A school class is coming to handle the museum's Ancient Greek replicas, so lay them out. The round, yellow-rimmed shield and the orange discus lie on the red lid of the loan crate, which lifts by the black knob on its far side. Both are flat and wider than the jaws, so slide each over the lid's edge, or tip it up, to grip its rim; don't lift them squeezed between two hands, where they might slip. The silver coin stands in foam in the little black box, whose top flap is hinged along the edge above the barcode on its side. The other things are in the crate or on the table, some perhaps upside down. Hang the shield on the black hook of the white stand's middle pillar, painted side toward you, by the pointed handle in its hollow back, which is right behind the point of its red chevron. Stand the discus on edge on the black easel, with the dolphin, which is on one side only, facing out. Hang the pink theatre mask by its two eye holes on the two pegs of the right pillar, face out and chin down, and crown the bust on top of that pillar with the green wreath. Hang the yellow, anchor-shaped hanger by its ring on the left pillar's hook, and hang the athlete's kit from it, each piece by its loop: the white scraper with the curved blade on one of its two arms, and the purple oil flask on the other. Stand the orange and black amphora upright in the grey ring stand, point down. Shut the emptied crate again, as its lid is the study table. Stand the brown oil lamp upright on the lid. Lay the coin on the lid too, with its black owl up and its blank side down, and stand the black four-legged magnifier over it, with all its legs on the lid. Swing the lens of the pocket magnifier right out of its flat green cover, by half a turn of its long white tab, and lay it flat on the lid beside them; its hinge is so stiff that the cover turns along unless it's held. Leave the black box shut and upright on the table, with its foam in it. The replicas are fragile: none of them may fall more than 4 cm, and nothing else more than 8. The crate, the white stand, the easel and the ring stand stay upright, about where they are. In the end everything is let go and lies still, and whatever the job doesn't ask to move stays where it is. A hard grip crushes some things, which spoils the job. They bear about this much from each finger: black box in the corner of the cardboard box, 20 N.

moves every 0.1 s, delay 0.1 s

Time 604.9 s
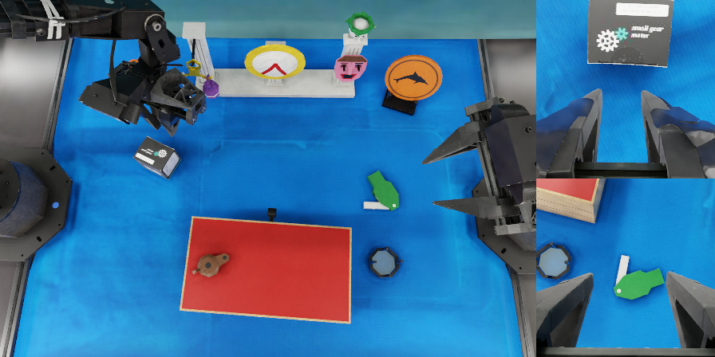C573 R554620285441580501486488598050 L453654318488593465409504542025

R499509500 L498500499
R500510500499500497500
R500509500500500497500
R499509500500500496500
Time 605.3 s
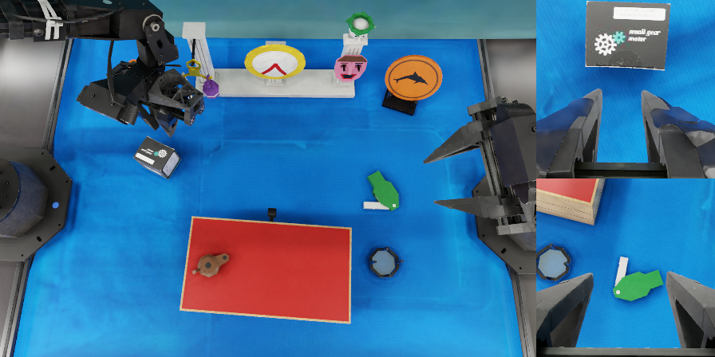C573 R554620285440580501486488598050 L452654318488593465409504542025

R499509500500499496500
R499508500
R500505500
R500503500
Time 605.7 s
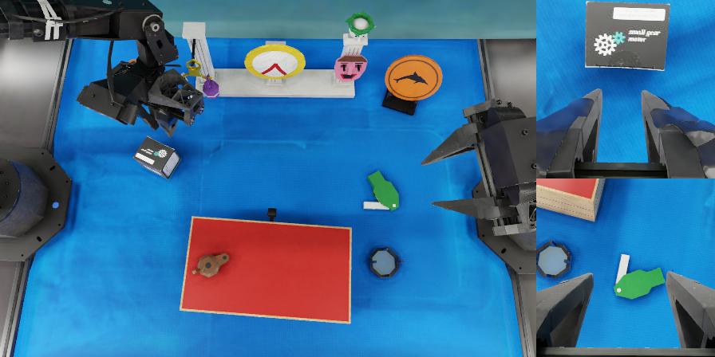C573 R554621285442581501485488598050 L452654318488593465409504542025

hold
hold
hold
hold
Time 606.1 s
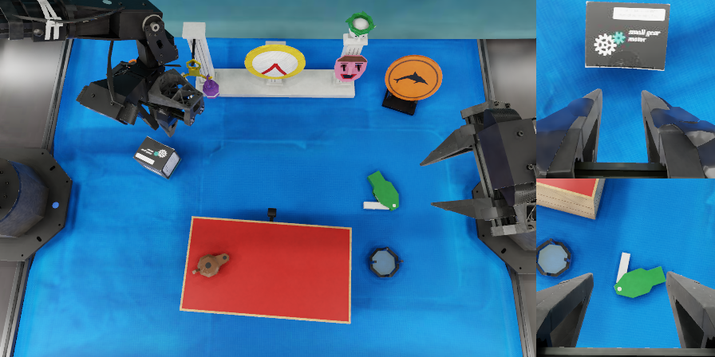C573 R554622285442582500485489598050 L452654318488593465409504542025

L498512498499501501500
L497524495499501502500
L497532495
L499533497
L502520499500501500500
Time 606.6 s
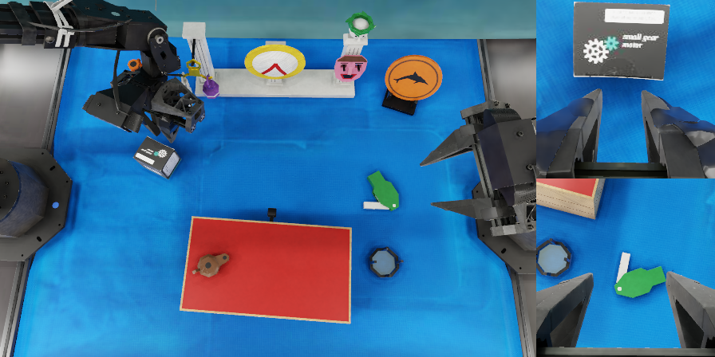C573 R554622285442582500485489598050 L451661318487593465410503542025

L504508502
L504502501
L503502501
L504501501
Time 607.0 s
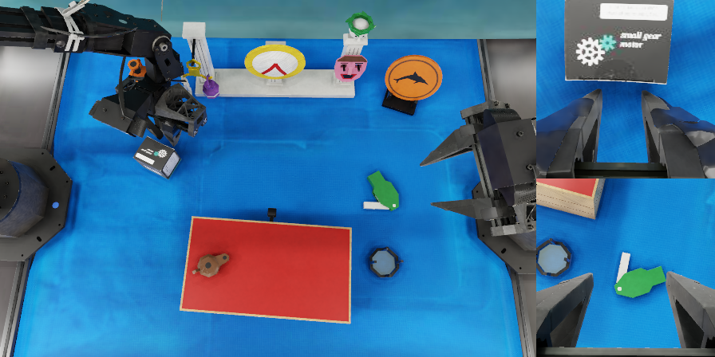C573 R554622285442582500485489598050 L451664318487593465410503543025

L504501501
L504500501
L504500501
L503500500
hold
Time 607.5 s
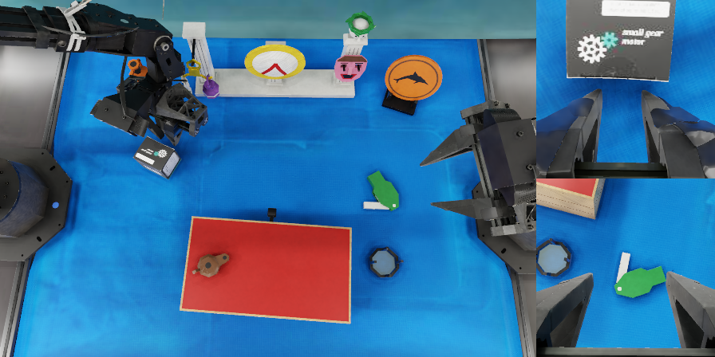C573 R554622285442582500485489598050 L452664318487593465410503543025

hold
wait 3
L497500497
L495500493
L494498492
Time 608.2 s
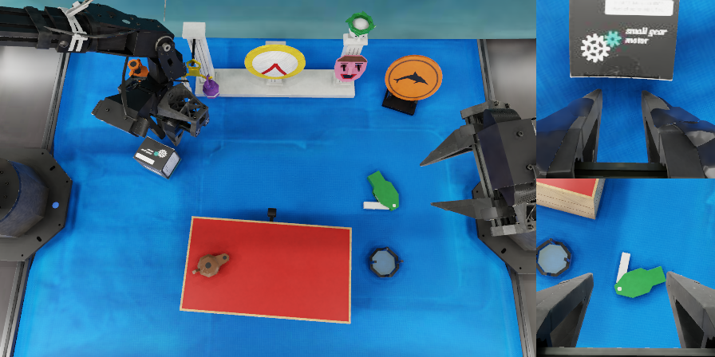C573 R554622285442582500485489598050 L452664318487593465410503543025

L493497492501500499500
L495495493
L495495494502500499500
L495494495503500498500
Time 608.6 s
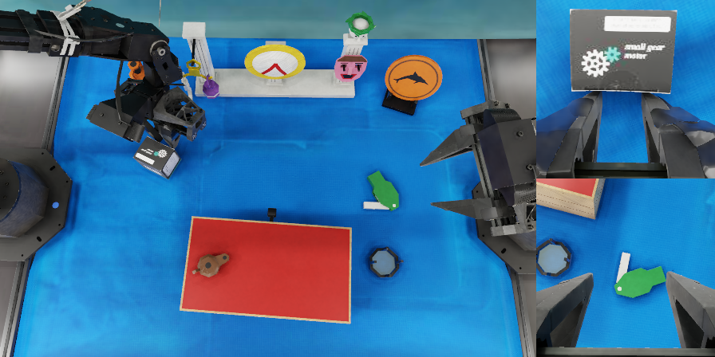C573 R554622285442582500485489598050 L451663316488593466410504544025

L495494495504499498500
L495493496506499498500
L495492495506499498500
L495492494506500498500
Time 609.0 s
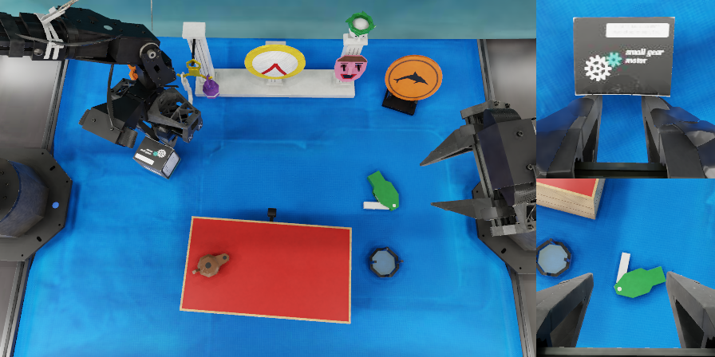C573 R554622285442582500485489598050 L451661315491595471411505544025

L495491494506500498500
L494491494505500498500
L493490494504500498500
L491487490
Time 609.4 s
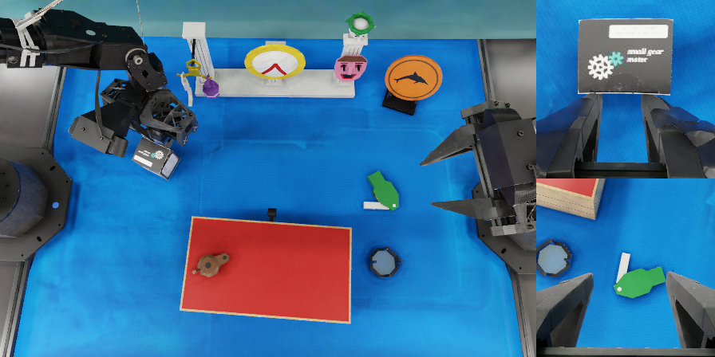C573 R554622285442582500485489598050 L451657314494597478411505545025

L490484487
L488484483498499502500
L486486480497499503500
L485492477497499503500
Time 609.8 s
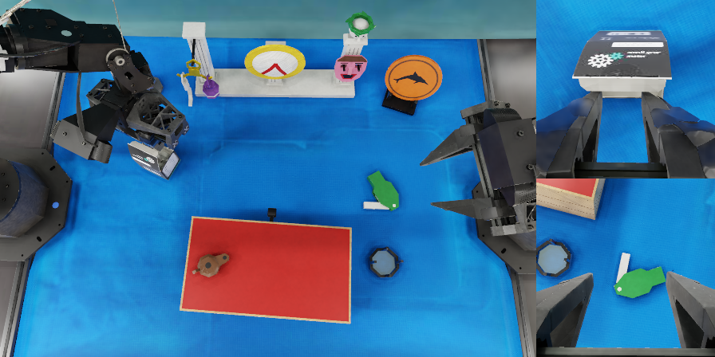C573 R554622285442582500485489598050 L448651310495598479411505545025

L484496476
L484502475
L483507476
L495502494500498500500
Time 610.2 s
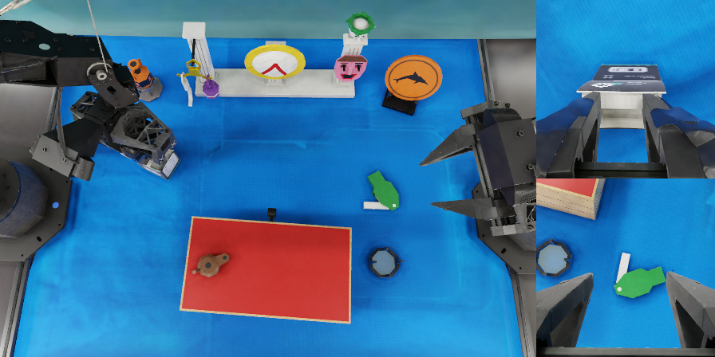C573 R554622285442582500485489598050 L444649302493597477411505545025

L507495512
L511491522
L511490525
L505494515
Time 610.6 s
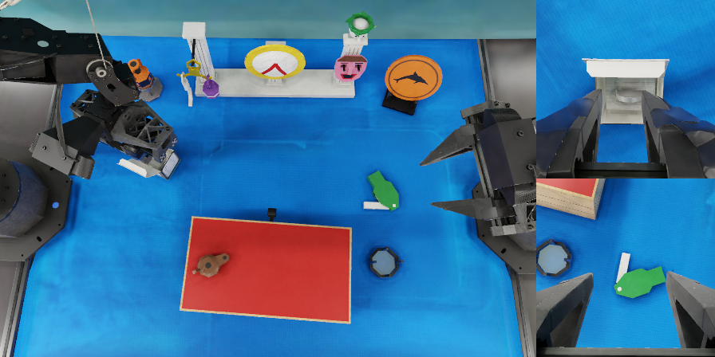C573 R554622285442582500485489598050 L446647305494597477411505545025

L500499506
L498502502
L499502501
L499502501
L498502502
L498502502
L498502502
L498502501
L498502501
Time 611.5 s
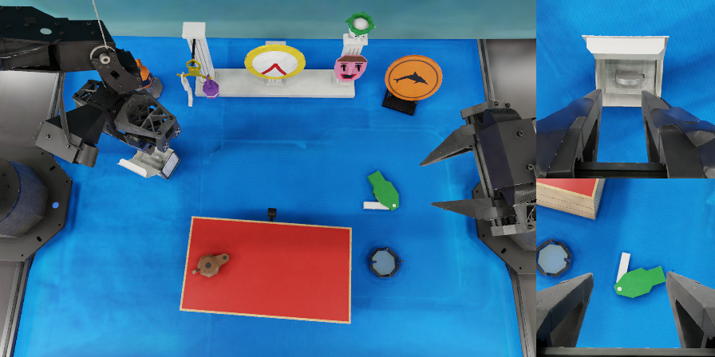C573 R554622285442582500485489598050 L447646307494597477410505544025

L498501500
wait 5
L499499499503489501490
L498497498506478502490
L500494498509470501494
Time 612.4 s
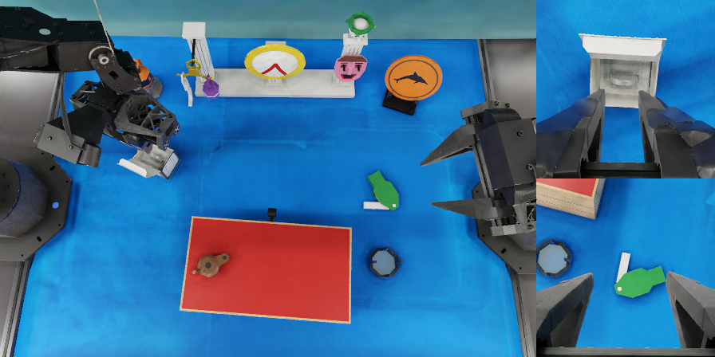C573 R554622285442582500485489598050 L446647307494597478407502535019

L503491498510468499500
L503493498509467498500
L504494500508466498500
L504498500507466499500
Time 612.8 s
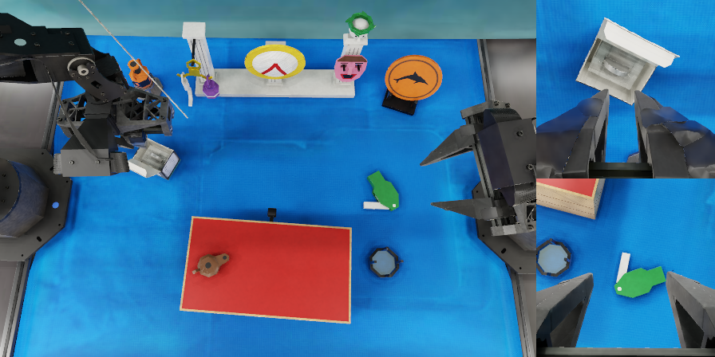C573 R554622285442582500485489598050 L446645307500599488400499492016

L504502500506466499500
L504508499505466500500
L503513499503466502500
L503516499503466503500
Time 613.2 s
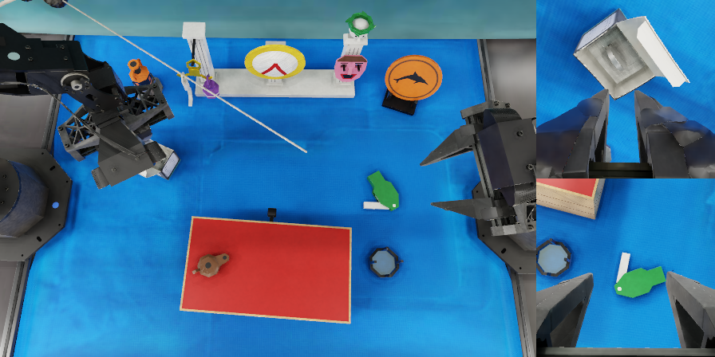C573 R554622285442582500485489598050 L446646308502600495414499448016

L503518500503466504500
L503518500503467503500
L503518500503469503500
L505509501503481500500
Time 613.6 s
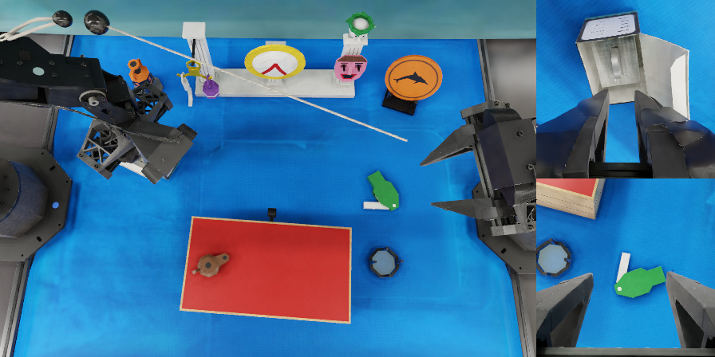C573 R554622285442582500485489598050 L446652308498600498446497416016

L508500501502493498500
L507497501
L506497500
L506497500
